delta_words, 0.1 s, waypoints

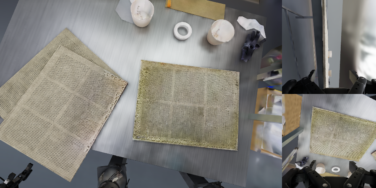R 437 263 -152, -3 87 49, -100 2 -9, 88. L -594 651 -323, 50 0 87, 1 -100 -1, 87. Camera 686, 4 99 11, 100 -4 0

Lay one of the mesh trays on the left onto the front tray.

L down 3 ccw 1 tipright 1
